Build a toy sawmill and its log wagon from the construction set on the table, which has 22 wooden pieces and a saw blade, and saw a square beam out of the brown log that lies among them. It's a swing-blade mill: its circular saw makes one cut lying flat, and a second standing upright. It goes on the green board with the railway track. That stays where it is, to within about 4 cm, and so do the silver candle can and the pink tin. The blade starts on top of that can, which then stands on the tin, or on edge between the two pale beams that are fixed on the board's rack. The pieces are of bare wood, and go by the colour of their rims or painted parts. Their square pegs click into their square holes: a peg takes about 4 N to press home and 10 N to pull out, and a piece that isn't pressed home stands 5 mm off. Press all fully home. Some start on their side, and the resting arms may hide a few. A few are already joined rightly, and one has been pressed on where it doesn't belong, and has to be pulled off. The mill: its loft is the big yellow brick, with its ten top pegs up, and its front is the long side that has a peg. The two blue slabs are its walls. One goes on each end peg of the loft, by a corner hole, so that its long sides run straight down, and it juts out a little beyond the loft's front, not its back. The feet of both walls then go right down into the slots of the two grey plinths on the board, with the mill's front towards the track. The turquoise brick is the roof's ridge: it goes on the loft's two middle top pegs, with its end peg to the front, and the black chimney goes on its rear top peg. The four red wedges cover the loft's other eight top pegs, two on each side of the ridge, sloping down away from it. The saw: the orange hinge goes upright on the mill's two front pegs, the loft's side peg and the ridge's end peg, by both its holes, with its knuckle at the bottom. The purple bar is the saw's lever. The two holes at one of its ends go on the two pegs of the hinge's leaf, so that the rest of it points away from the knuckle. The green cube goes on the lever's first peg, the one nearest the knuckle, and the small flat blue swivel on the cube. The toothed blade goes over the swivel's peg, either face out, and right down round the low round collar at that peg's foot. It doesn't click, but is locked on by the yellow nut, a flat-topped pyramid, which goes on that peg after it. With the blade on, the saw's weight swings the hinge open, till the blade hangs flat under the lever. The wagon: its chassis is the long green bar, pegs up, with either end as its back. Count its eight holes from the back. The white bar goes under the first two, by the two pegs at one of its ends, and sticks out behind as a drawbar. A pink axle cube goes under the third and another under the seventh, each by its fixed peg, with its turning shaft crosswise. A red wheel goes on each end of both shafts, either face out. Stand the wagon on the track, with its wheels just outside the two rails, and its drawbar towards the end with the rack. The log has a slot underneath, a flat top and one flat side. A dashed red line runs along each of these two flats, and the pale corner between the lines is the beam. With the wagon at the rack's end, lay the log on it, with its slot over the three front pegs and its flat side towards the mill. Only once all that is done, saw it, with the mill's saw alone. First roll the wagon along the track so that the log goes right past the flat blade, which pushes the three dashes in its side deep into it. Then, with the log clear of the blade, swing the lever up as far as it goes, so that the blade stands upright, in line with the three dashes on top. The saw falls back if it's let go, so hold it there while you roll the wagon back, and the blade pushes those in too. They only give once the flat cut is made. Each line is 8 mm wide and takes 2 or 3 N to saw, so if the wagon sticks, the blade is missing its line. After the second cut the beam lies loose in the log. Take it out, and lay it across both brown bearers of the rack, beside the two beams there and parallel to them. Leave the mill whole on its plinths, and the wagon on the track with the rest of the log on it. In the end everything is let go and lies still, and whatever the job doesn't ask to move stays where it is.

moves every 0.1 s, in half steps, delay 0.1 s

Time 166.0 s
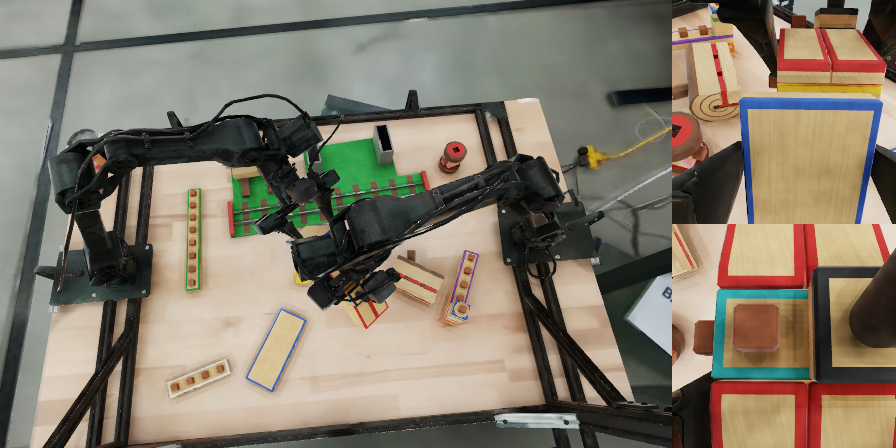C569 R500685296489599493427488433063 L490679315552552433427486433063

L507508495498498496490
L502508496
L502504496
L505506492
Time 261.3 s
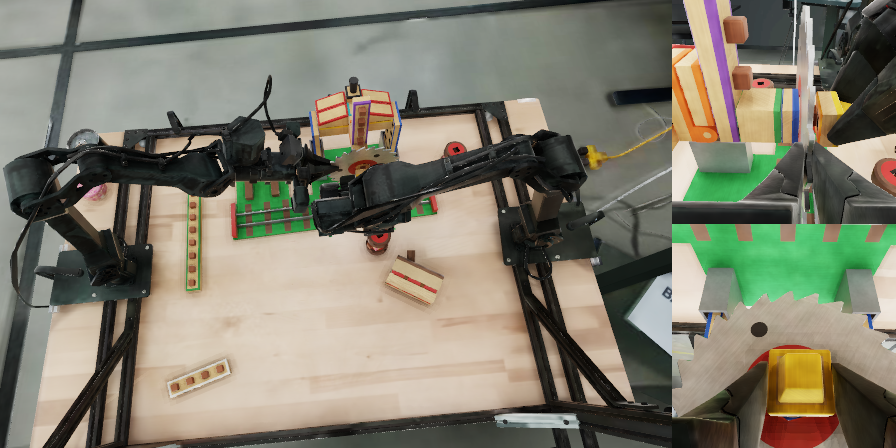C569 R510678347492572569401500488031 L498673351596526513513500401003

R504498500
R500498502
R498498502
R496498500
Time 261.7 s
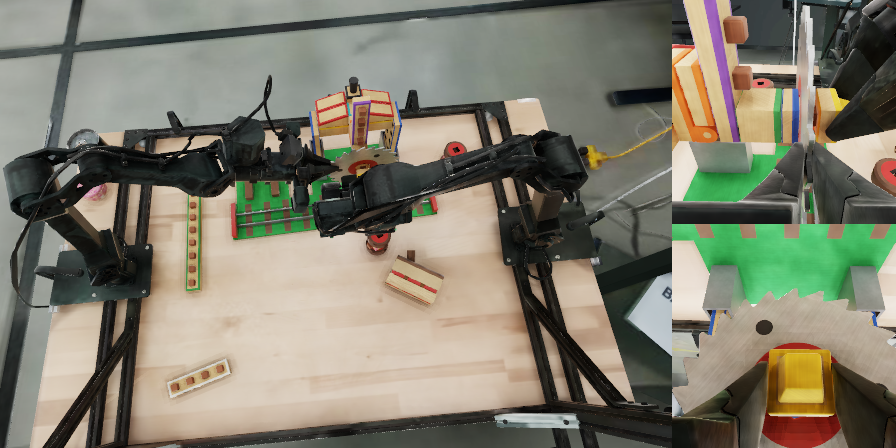C569 R510677348493571570401501489031 L498673351596526513513500401003

R496500500
R500504500
R500502502
R502500502
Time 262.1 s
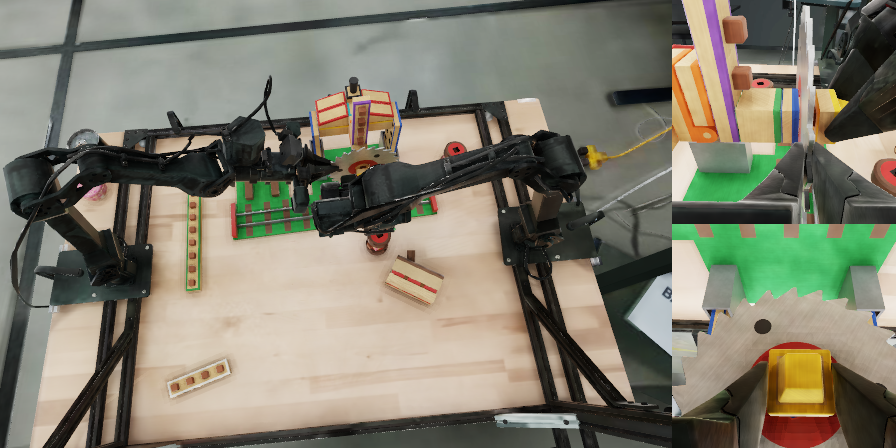C569 R510678348493571570401501489031 L498673351596526513513500401003

R502498502
hold
R498500502
R498500504
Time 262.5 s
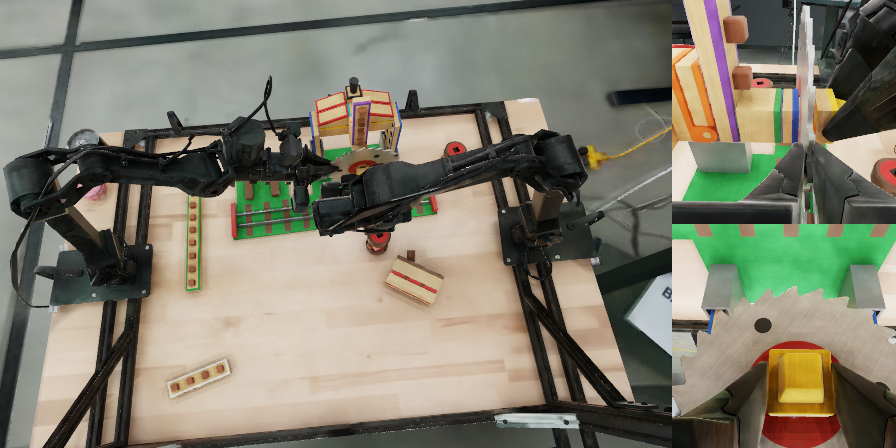C569 R510678348493571570401501489031 L498673351596526513513500401003

R499500508
R499500506
hold
hold
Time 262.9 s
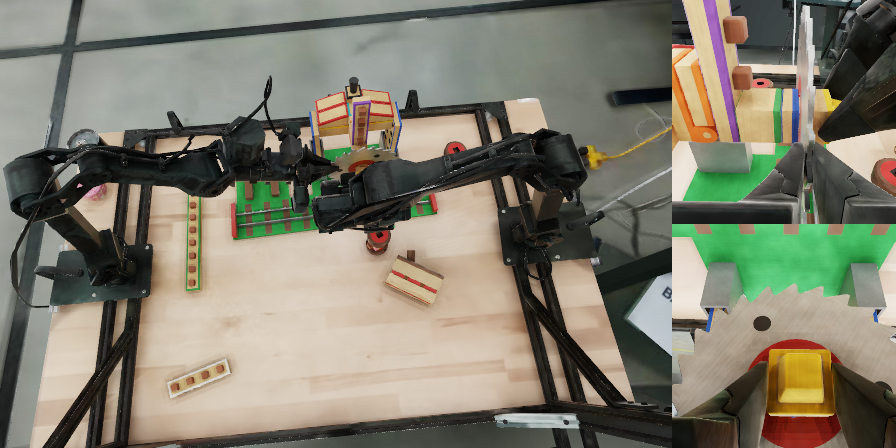C569 R510678349493571570401501489031 L498673351596526513513500401003

hold
R500498504
R501498508502502500490
R501500508
R499498510
R499496512502502500490
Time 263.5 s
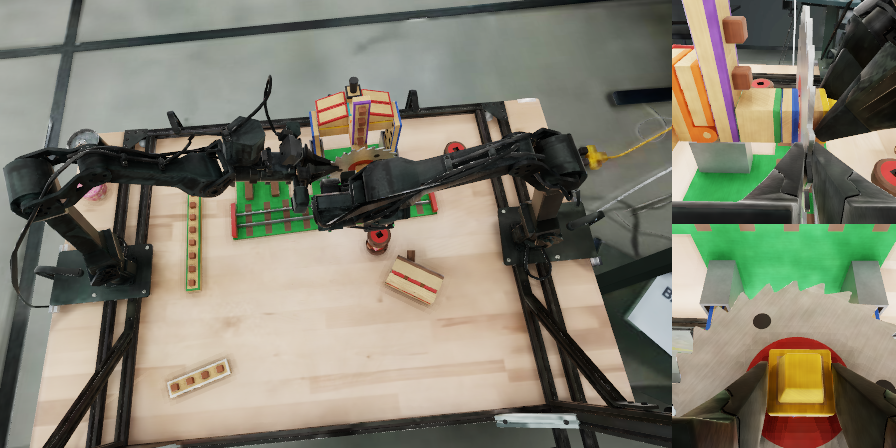C569 R510677350493571570401501490031 L498673351596526513513500401003

R501498512
R499498508
R499498506
R499498506
R501498506
R501498506
R499498506
R501498506
R499498506
R499498506
R499498506
R499498506
R501498506
R501498506
R499498506
R499498506
R499498506
R499498506
R499500506
R499498506
R499498506
R501498506
R499498506
R499498506
R499498506
R501498506
R500500500
R498502496500498500490
R500502498500498500515
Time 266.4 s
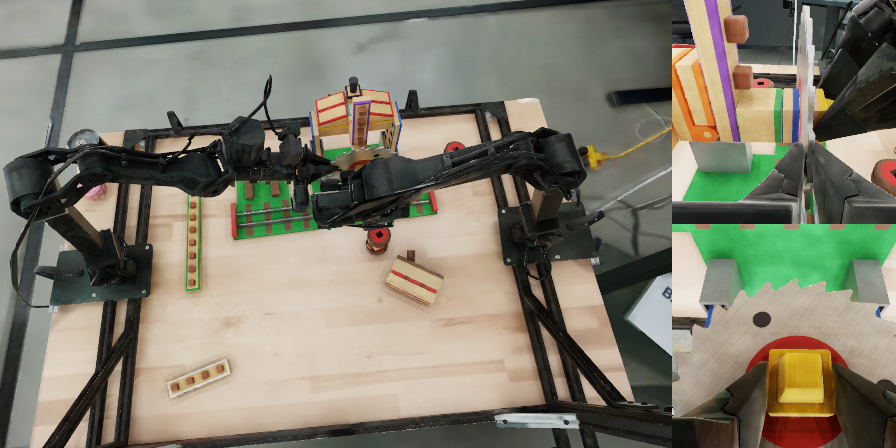C569 R510678350493571570401501489031 L498673351596526513513500401003

R500500498500500500515
R500500500500500500514
hold
hold
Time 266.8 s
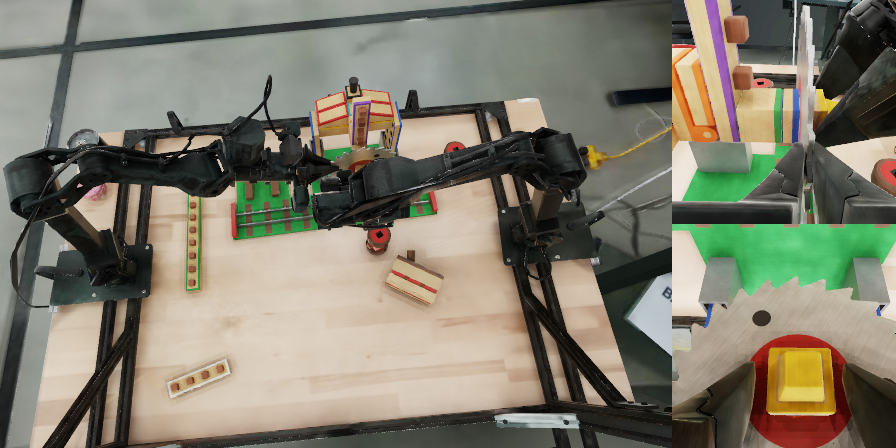C569 R510678350493571570401501489045 L498673351596526513513500401003

hold
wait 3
R502484484
R503468470
R526462456
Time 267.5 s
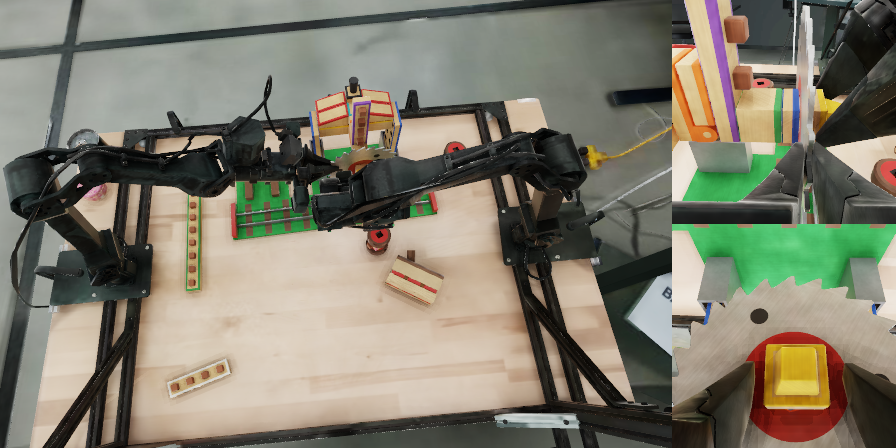C569 R510676348493571570401501489045 L498673351596526513513500401003

R547462454498502502500
R580478464
R603494476
R592506487 L500500498500500500517
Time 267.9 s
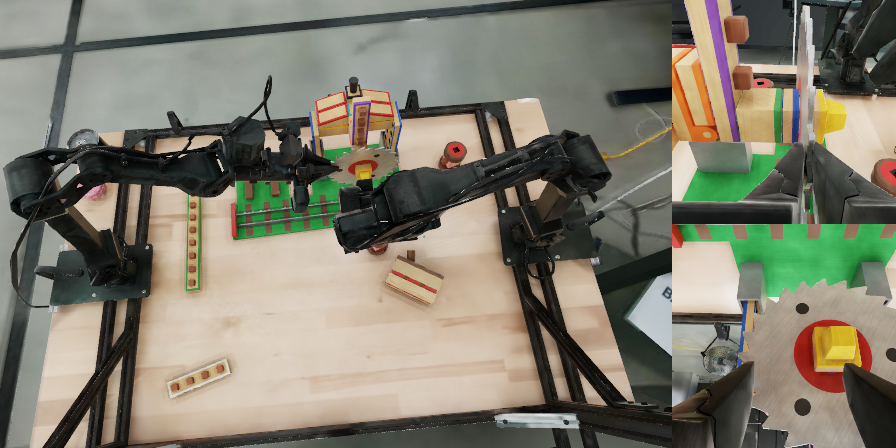C569 R522669341493571570401500490045 L498673351596526513513500401003

R569504489500500498500 L500500500500500500517
R535502493 L500500500500500500534
R512502499 L500502500500500502522
L500502502500500502513
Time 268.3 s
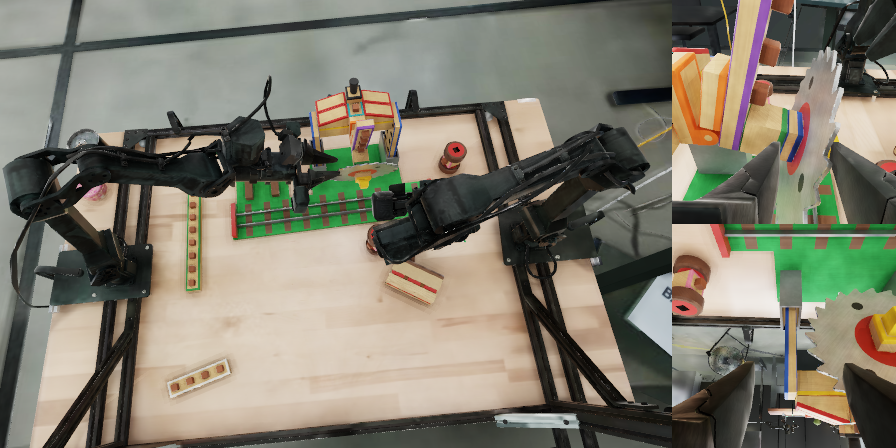C569 R533669339493571570401500490045 L498673351596526513513500401032

hold
hold
hold
hold
L490496499500500500520
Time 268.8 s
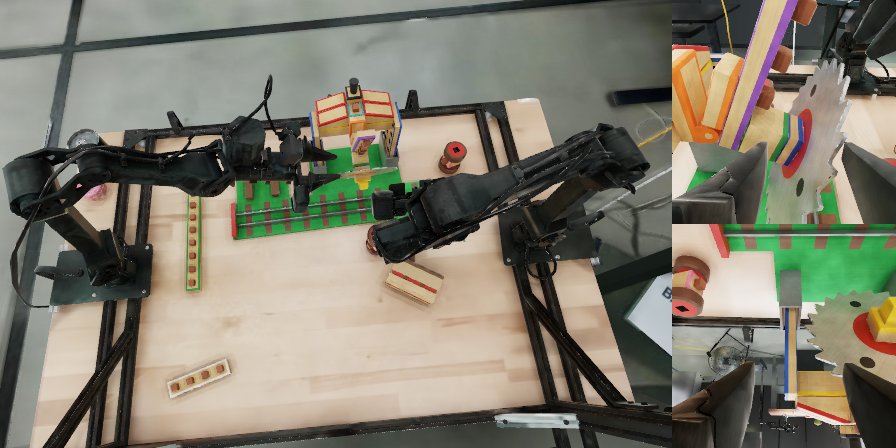C569 R533669339493571570401500490045 L498673351596527513513500401039

L480494498500500500520
L473494493500500500512
L473496491
L461494492
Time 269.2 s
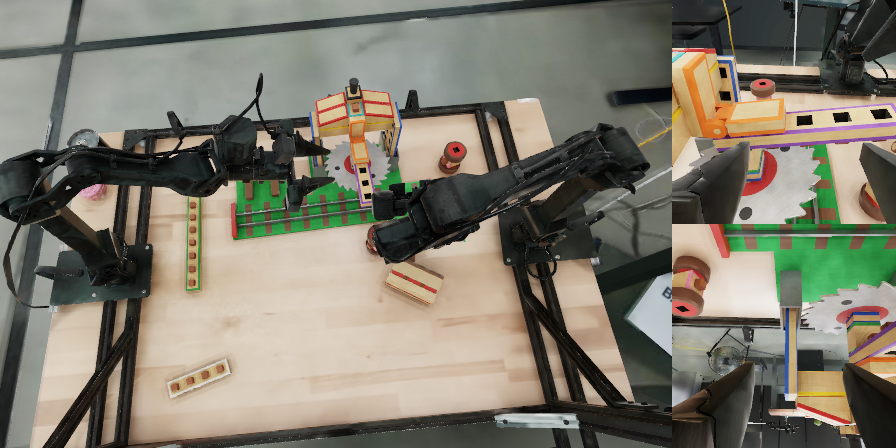C569 R533670339493571570401500490045 L494671350596526513514500401059

L449490491
L445510503489494509500
L448530519478486516500
L432568539455468532500
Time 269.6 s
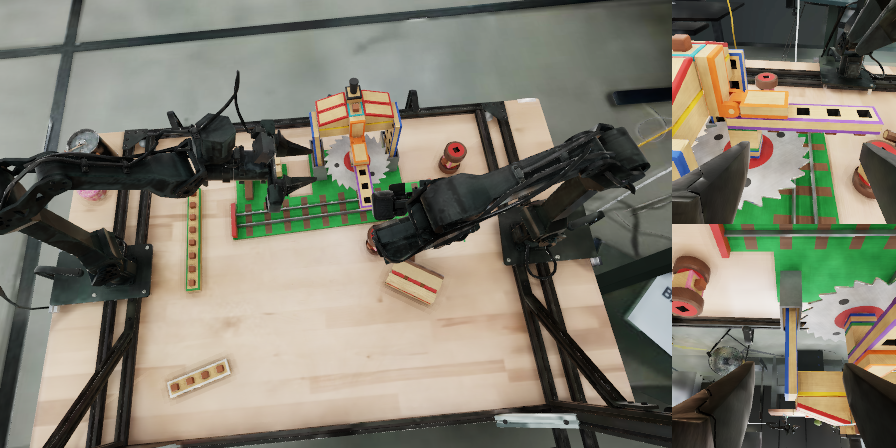C569 R533670339493571570401500490045 L485671351595529514516497401059

L414594552439454544500
L395602546433444550500
L384590537437442548500
L372580517441440546494
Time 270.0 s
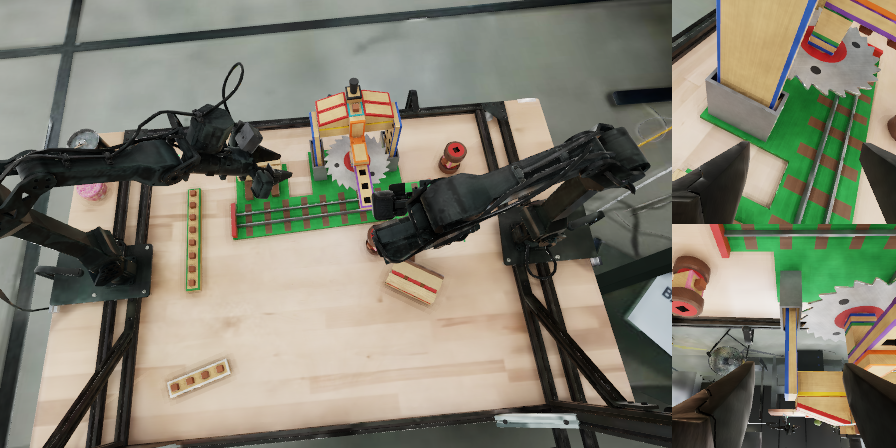C569 R533670339493571570401500490045 L466687360574563524551471419059

L365572505443438547494
L359556488447436545500
L356544477449436545500
L355530461453438548500
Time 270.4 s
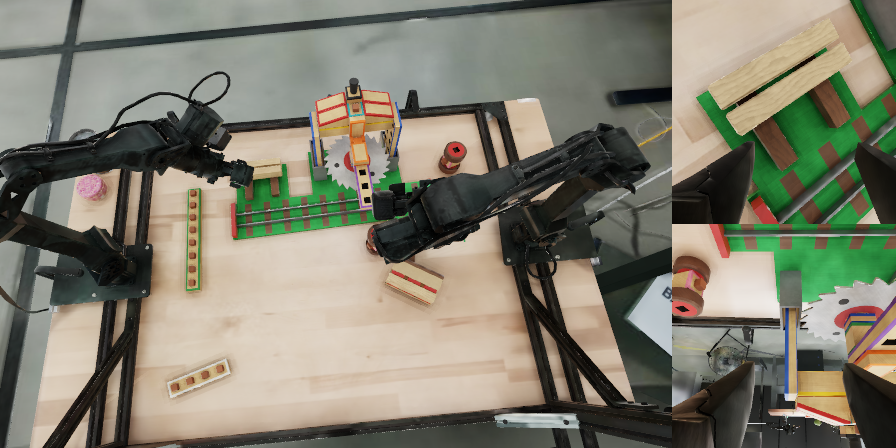C569 R533670339493571570401500490045 L442699360543588521584469456053

L358518452455438548500
L384504452466448539500
L410496459475460532500
L454496475486480517500
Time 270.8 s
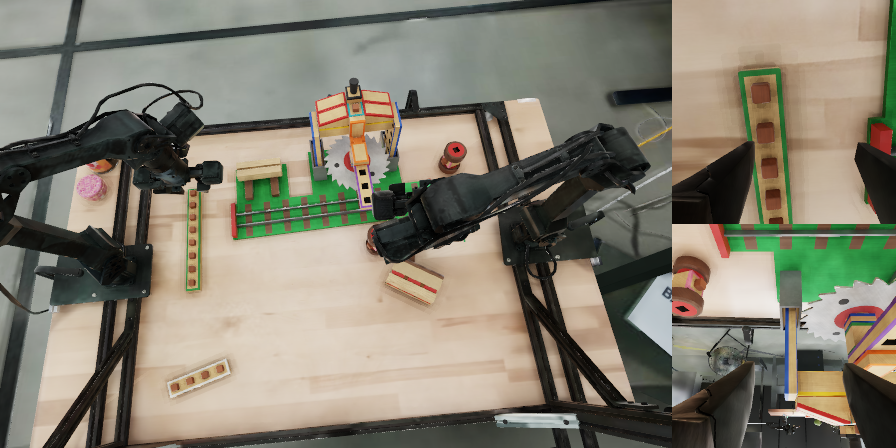C569 R533670339493571570401500490045 L413702351505600503600495505053

L485498492495494506500
hold
hold
hold
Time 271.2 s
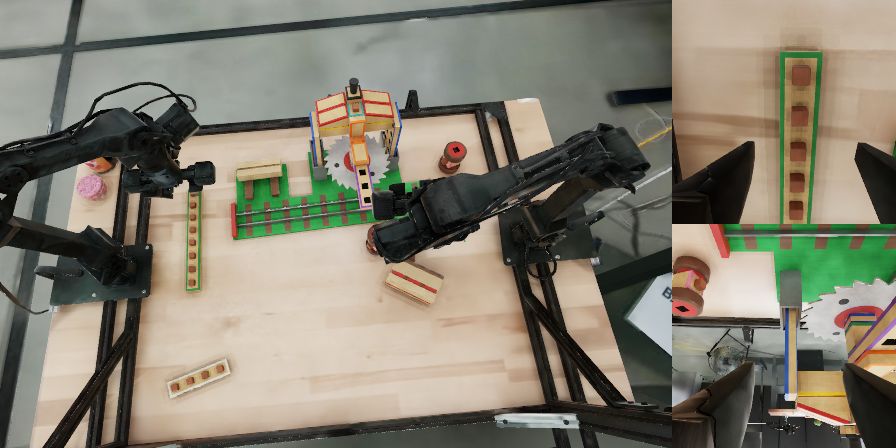C569 R533670339493571570401500490045 L409702350500600499599500511053

hold
L500530498
L500558498
L498568498500500500491
L500562498500500500491
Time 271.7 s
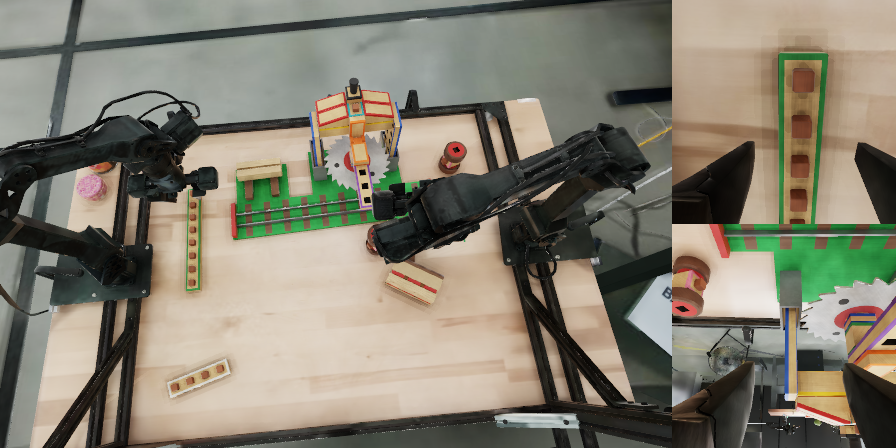C569 R533670339493571570401500490045 L409707349500600499599500511053

L500550500500500500494
L500538500
L500520500500500500460
L498508498500500500460
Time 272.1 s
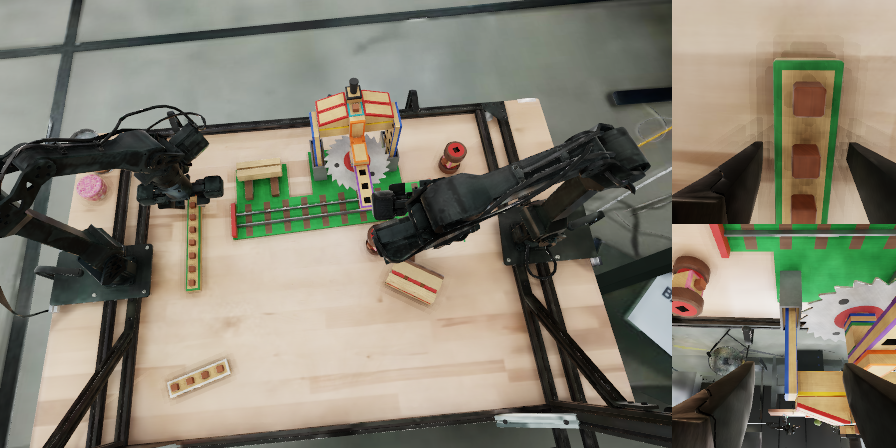C569 R533670339493571570401500490045 L409717349500600500599500510045

L500500500500500500468
L498502498500500502469
L500500500500500500469
L500500500500500500469
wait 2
L506468501500506500490
L510436501500510498490
L548416503509546495490
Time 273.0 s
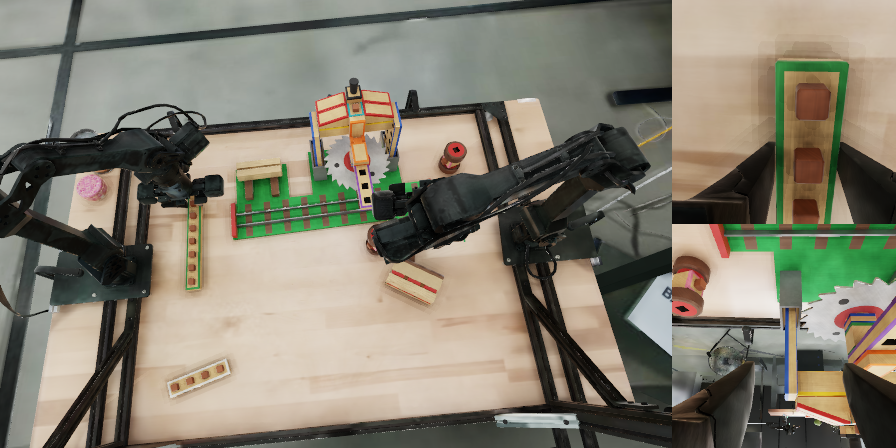C569 R533670339493571570401500490045 L410716350501600500599499510031

L584414502515580491490
L605406492519600488490
L602404482521602488490
L600400466523600488490
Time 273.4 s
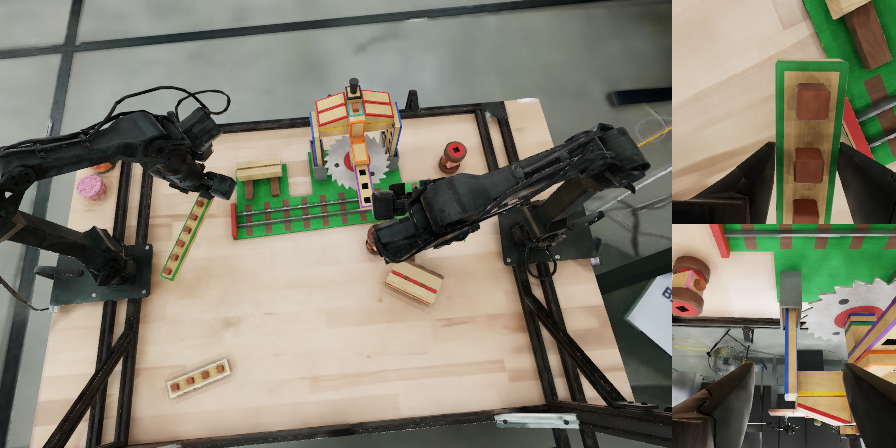C569 R533670339493571570401500490045 L423699350507600506593495465031

L595398453523600488490
L587396438525602488490
L579394432527602489490
L566392420529600487490
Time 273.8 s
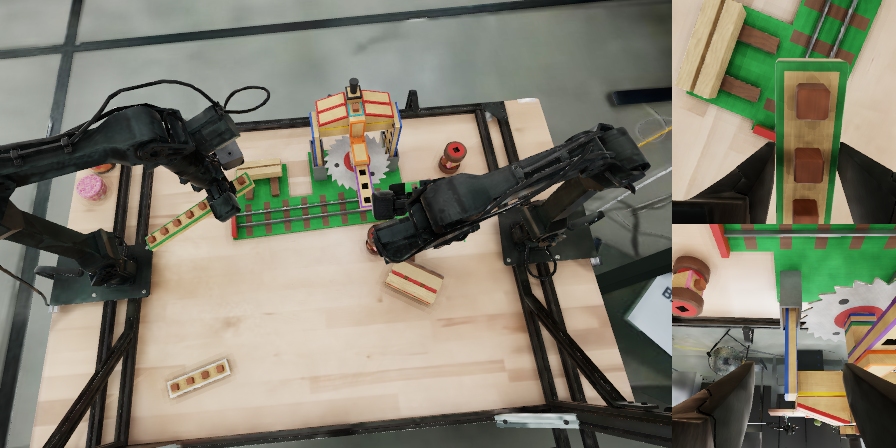C569 R533670339493571570401500490045 L445677339524596511539500408031

L555390413530598485490
L540412401529600489490
L530430397531600491490
L523476392530600499490
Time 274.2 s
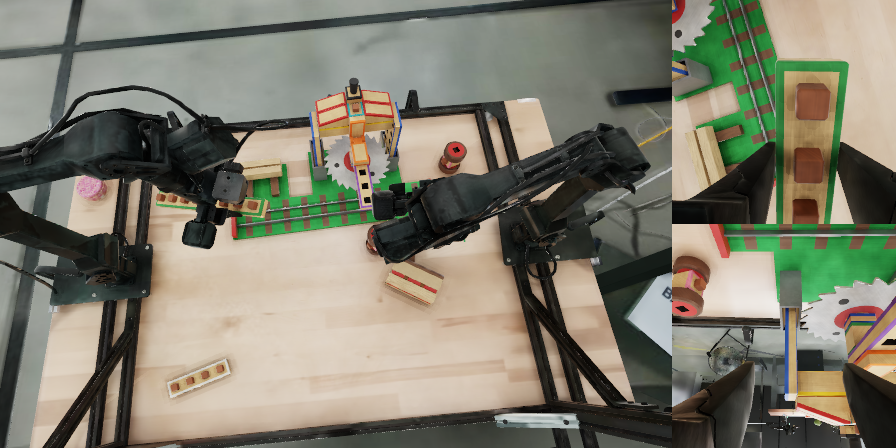C569 R533670339493571570401500490045 L455659324538592507480516403031

L523508392530600505490
L515548391529600513490
L509570390526600517490
L493586391526600519490
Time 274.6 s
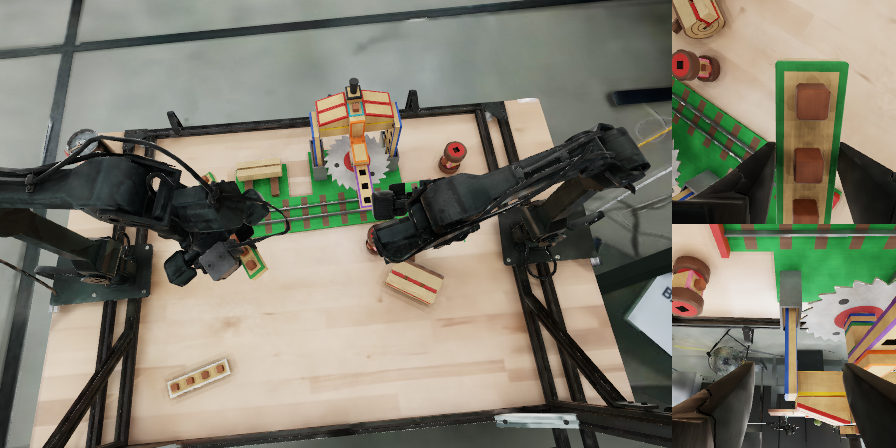C569 R533670339493571570401500490045 L459661299535594496418529451031

L483588394526600517490
L468588396525600515490
L460586399523602514490
L445586404523602514490
